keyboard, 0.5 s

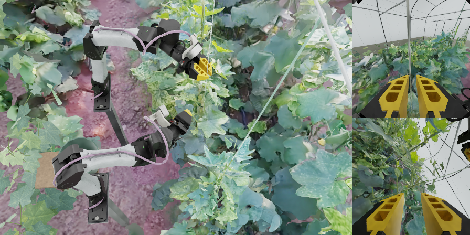R 18 1021 535, 50 11 86, 41 -90 -13, 31. L 90 844 590, 76 9 -65, -65 -2 -76, 14. Camera 2046, -1 89 45, 100 2 0

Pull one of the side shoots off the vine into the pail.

R> x1 L> d1 s1 x14
